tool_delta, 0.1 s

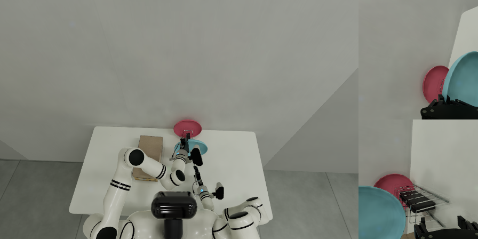R 124 1222 448, -18 45 87, 10 89 -44, 66. L 59 994 545, 19 51 84, 28 79 -55, 4. Camera 1300, 2 82 57, 100 -2 0

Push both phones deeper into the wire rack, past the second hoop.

R500500500500500500501 L488528511499500500496
